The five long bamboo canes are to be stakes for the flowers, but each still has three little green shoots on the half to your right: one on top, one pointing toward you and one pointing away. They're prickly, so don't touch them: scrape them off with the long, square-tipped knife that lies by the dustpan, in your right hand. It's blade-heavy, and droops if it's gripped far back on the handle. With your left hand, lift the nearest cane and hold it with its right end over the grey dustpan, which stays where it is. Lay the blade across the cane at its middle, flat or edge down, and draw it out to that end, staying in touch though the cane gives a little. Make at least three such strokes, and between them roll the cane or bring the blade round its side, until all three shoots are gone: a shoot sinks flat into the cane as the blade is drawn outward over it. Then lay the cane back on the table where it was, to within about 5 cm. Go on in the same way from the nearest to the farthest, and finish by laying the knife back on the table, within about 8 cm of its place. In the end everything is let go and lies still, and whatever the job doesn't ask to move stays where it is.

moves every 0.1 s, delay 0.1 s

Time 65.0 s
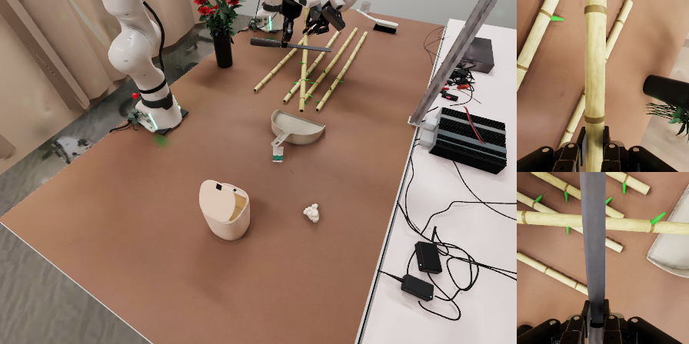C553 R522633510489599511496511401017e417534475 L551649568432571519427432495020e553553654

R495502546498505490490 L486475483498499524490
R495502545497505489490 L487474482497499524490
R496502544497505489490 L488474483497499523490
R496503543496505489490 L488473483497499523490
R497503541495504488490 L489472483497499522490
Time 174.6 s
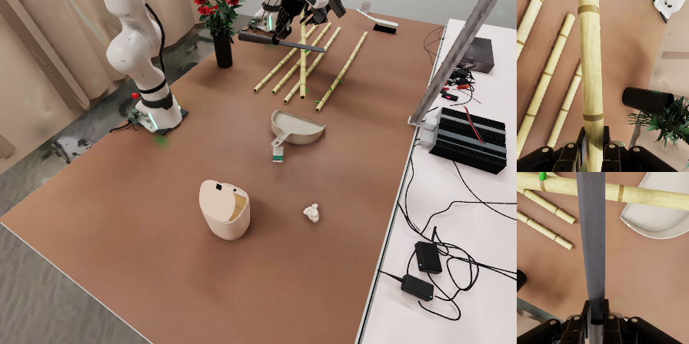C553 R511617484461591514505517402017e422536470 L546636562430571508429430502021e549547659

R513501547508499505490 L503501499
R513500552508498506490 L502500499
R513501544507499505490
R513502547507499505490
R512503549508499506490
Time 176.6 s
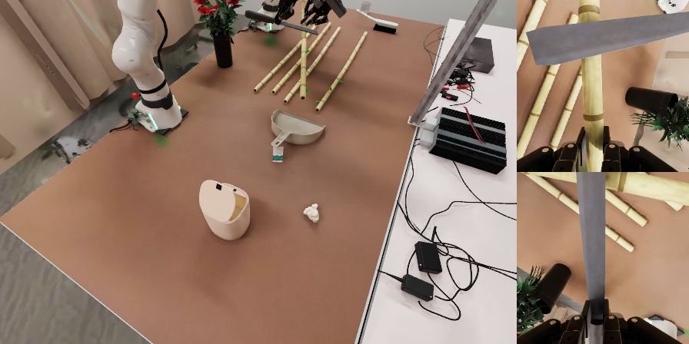C553 R514620532451586516509523403017e440546479 L547636562431572508428431503021e549547659

R507507524506502501490
R507506522506502501490
R506505519506502502490
R507504516506502502490
R507504514506502502490
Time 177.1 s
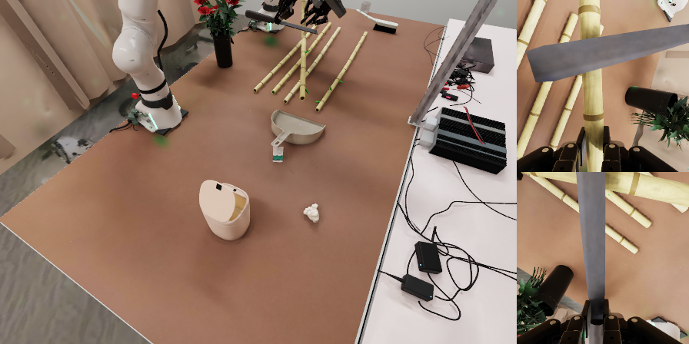C553 R515621535451586516509523403017e441547480 L546636562431572509428431503021e549547659

R507504514506502502490
R506503514506502502490
R506504511505502501490
R504503507503501501490
R502501503
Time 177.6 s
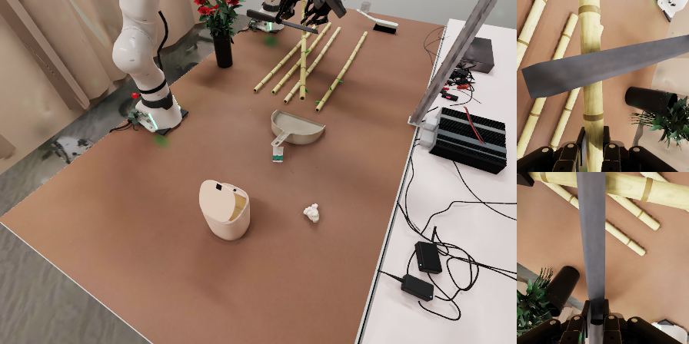C553 R516622538451585520507527404017e442548480 L547636562431572509428431503021e549547659

hold
R499497499
R498497499
R498498499
R497499499
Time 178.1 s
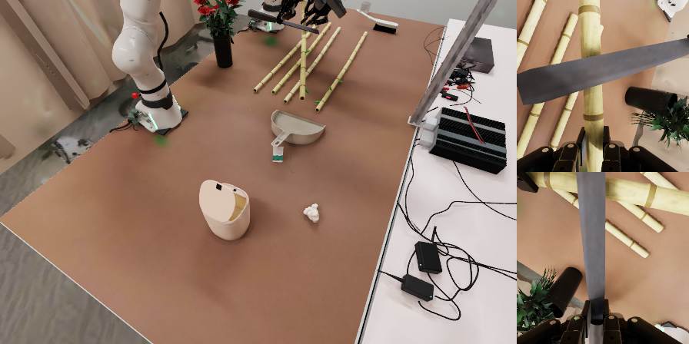C553 R517622538451584521507528404017e443549480 L547636562431572509428431503021e549547659

R497499498
R497499498
R497499498
R498500498
R498500498
R498500498
R497503494498499500490
R496506489497497501490
R495509476495497500490
R495511462494496499490
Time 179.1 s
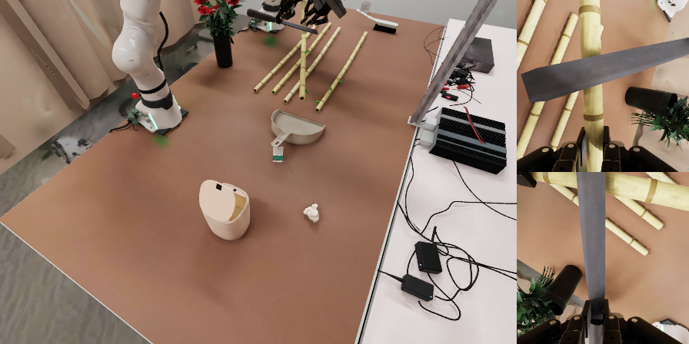C553 R516622537449584520507527404017e443549479 L547636562431572509428431503021e549547659

R495513451493496498490
R492513444493495498490
R491510454495495498490
R489510454494495498490
R488510452494495497490
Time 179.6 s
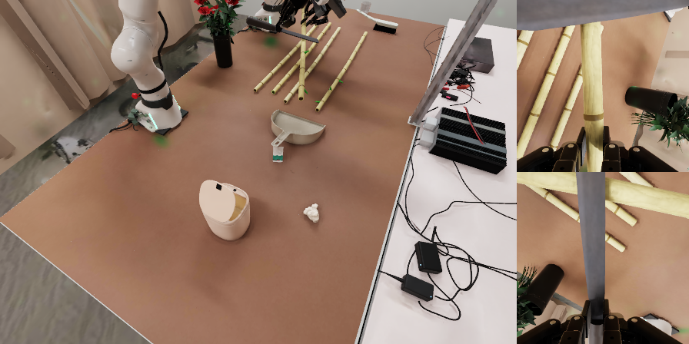C553 R515625524449585515508522403017e441547477 L547636562431572509428431503021e549547659

R490510459494495497490
R490511456494495497490
R491512453494494497490
R493512459495494497490
R492512456495495497490
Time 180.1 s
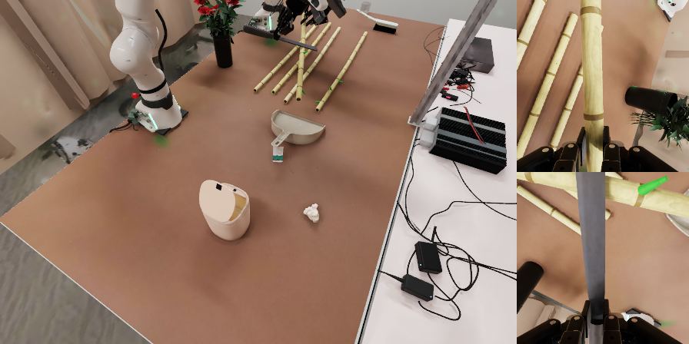C553 R512627509449585508510516402017e437544474 L546636562431572509428431503020e549547659

R491513453495495497490
R492512459496495497490
R491512456496495497490
R491513452496495497490
R492511459497495497490
